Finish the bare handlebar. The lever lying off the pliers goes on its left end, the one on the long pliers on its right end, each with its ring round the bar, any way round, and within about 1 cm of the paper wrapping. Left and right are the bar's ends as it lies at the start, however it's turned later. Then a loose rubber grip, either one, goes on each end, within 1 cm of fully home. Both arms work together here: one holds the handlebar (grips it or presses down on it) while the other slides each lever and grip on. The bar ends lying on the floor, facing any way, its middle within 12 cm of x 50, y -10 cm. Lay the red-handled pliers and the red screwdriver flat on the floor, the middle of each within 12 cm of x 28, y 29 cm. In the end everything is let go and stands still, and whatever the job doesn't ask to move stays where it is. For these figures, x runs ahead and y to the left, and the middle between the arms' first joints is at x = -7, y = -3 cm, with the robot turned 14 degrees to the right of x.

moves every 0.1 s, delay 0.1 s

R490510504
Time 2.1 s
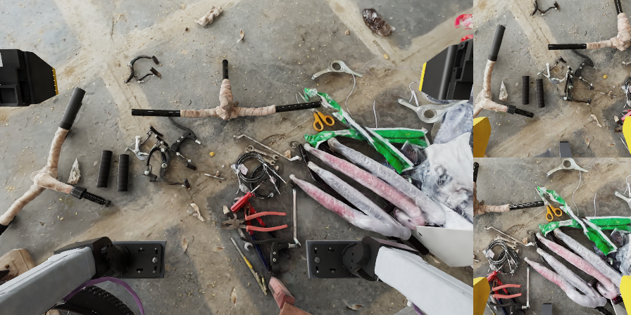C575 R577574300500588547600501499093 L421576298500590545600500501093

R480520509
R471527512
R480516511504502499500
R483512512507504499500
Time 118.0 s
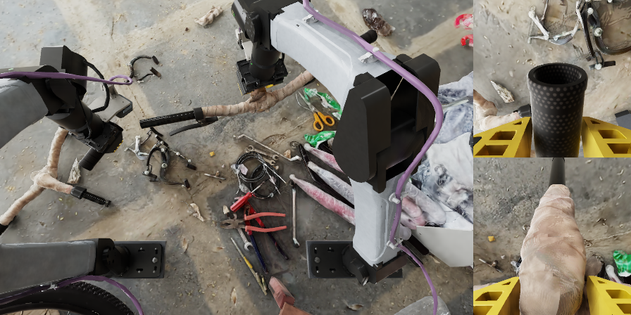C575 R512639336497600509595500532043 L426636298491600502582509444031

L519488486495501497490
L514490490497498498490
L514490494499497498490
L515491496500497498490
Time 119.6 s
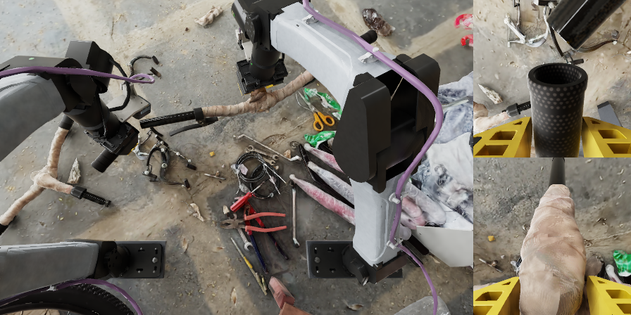C575 R513640335497600509595500532043 L433634295492600498582505444031

L500497501
L500497501
L500497501
L500498501
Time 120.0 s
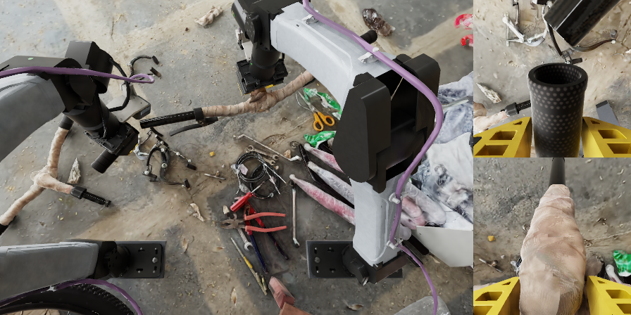C575 R513640335497600509595500532043 L433633295493600498583505444031

hold
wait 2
L500504501500500499490
L501507501
L501510501501500498490
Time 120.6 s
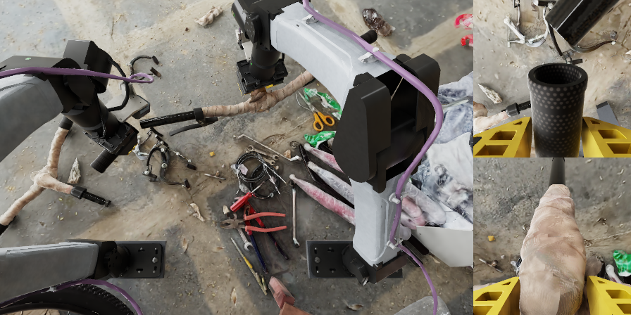C575 R513640335497600509595500532043 L433633295493600499583505444031

L501512501501500497490
L501515501501500497490
L501516500
L501514500
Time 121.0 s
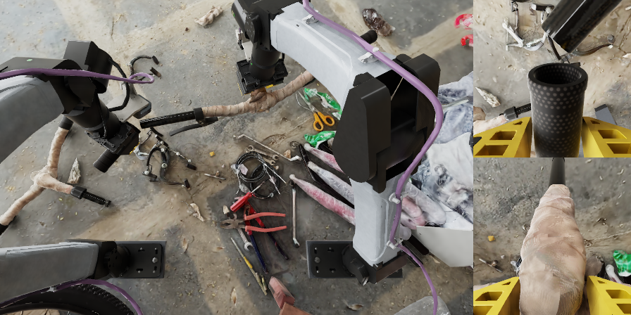C575 R513640335497600509595500532043 L434634296495600500583504444031

L500512500
L499511500
L498511499
L499511499
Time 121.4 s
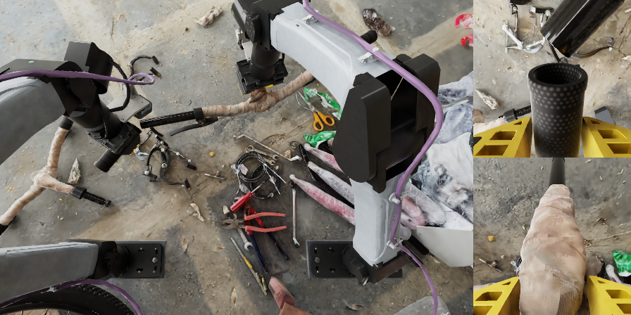C575 R513640335497600509595500532043 L434635296496600501583504444031

L499510499
L499507500
L499505500
L499504499
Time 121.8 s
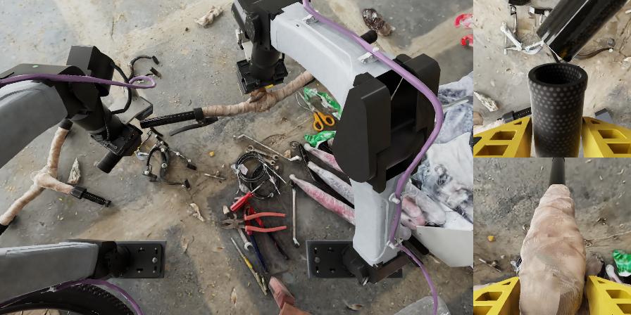C575 R513640335497600509595500532043 L434636296496600501583504444031

L499504498
L499502498
hold
hold
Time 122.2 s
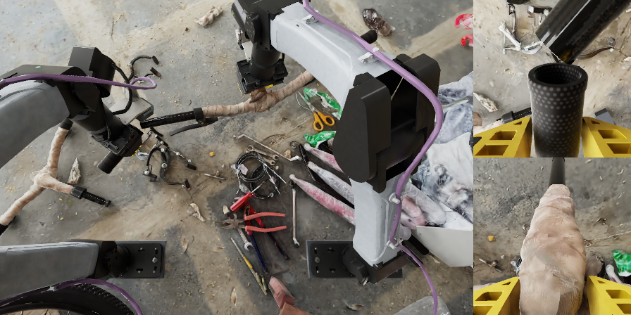C575 R513640335497600509595500532043 L434637296496600500583503444031

hold
L502500500
L504500500500500499490
L506500501
L508499501
L506499502
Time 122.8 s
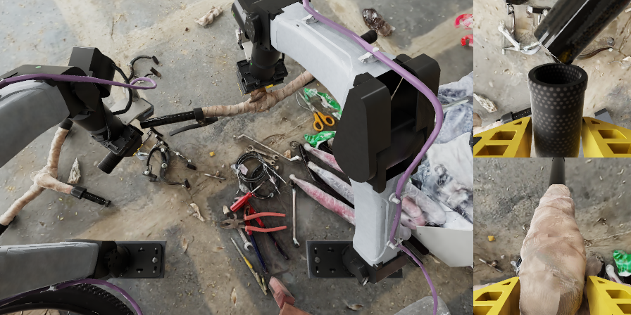C575 R513640335497600509595500532043 L435638296497600500582503443031

L505499504
L504498508
L504498511
L504496513
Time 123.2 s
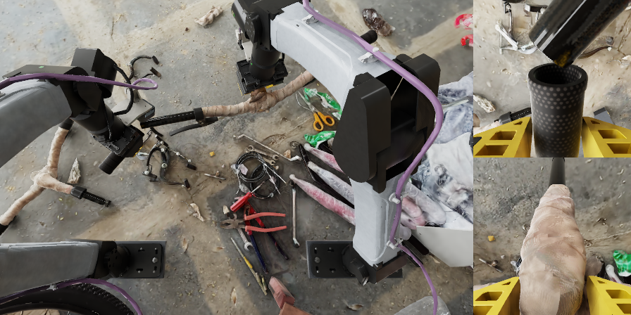C575 R513640335497600509595500532043 L435639295497600497582501443031

L504493517503499500490
L504491519504499500490
L503492518504499500490
L504492514503499500490
